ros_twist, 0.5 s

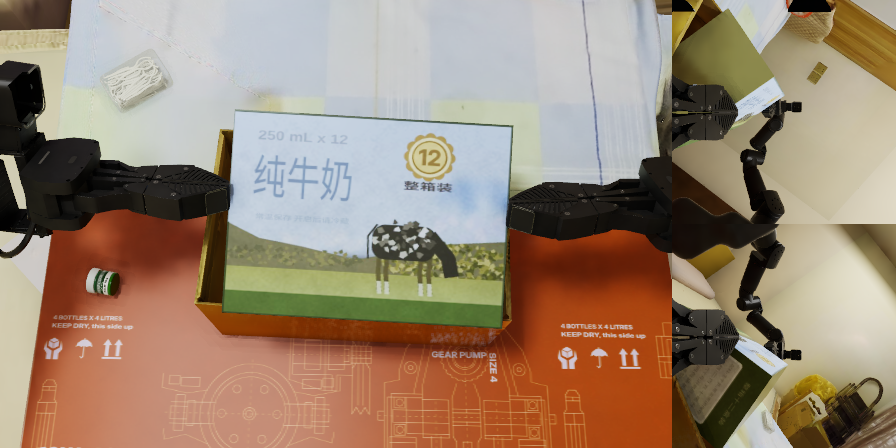R 375 -159 216, -8 100 4, 82 9 -57, 0. L 393 128 214, -9 -100 0, -81 7 58, 0. Camera 160 -2 845, 31 2 -95, 1 -100 -2

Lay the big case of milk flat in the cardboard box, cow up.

right_twist: {linear: {x: -0.001, y: 0.001, z: 0.002}, angular: {x: 0.01, y: -0.01, z: 0.01}}
right_gripper: {position: 0.000}
left_twist: {linear: {x: 0.000, y: -0.002, z: 0.002}, angular: {x: 0.00, y: -0.01, z: -0.01}}
left_gripper: {position: 0.000}
